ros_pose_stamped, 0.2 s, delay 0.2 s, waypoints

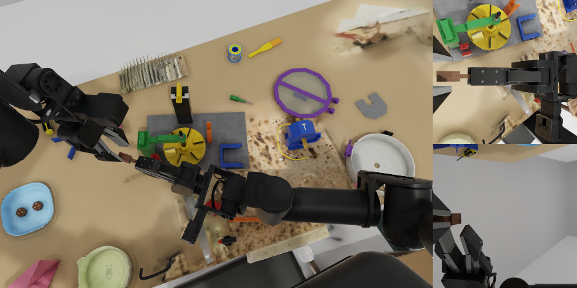R 404 112 204, 63 75 20, -7 -21 98, 7. L 442 150 243, -30 -25 -92, -78 63 8, 29. Camera 167 39 822, 33 -14 -93, -38 -92 0
right_pose: {position: {x: 0.4043, y: 0.1123, z: 0.2043}, orientation: {x: 0.241, y: 0.583, z: 0.739, w: 0.236}}
right_gripper: {position: 0.0074}
left_pose: {position: {x: 0.4425, y: 0.1497, z: 0.2430}, orientation: {x: 0.429, y: -0.881, z: 0.049, w: 0.192}}
left_gripper: {position: 0.0287}

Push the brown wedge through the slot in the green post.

right_pose: {position: {x: 0.4055, y: 0.1124, z: 0.2052}, orientation: {x: 0.241, y: 0.583, z: 0.739, w: 0.237}}
right_gripper: {position: 0.0000}
left_pose: {position: {x: 0.4346, y: 0.1465, z: 0.2210}, orientation: {x: 0.429, y: -0.882, z: 0.045, w: 0.192}}
left_gripper: {position: 0.0285}
